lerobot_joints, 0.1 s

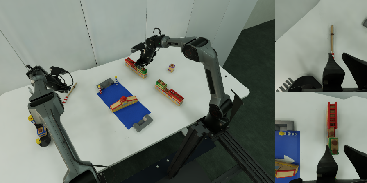R joints 13 126 -97 -2 45 -1, 502 -201 92, 31 8 -95, 23 -97 0, 48. L joints 5 145 -125 -18 61 56, 559 291 69, 25 -25 -93, -69 -72 1, 35. Camera -179 207 804, 55 -30 -78, -48 -88 0
{"right_j1.pos": 12.8, "right_j2.pos": 126.1, "right_j3.pos": -97.2, "right_j4.pos": -1.6, "right_j5.pos": 45.3, "right_j6.pos": -0.8, "right_grip.pos": 48, "left_j1.pos": 5.0, "left_j2.pos": 144.6, "left_j3.pos": -124.6, "left_j4.pos": -18.2, "left_j5.pos": 60.9, "left_j6.pos": 55.5, "left_grip.pos": 35}

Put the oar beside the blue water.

{"right_j1.pos": 13.1, "right_j2.pos": 123.7, "right_j3.pos": -96.2, "right_j4.pos": -1.7, "right_j5.pos": 48.6, "right_j6.pos": -0.5, "right_grip.pos": 50, "left_j1.pos": 4.9, "left_j2.pos": 145.0, "left_j3.pos": -125.0, "left_j4.pos": -18.9, "left_j5.pos": 60.6, "left_j6.pos": 56.5, "left_grip.pos": 34}
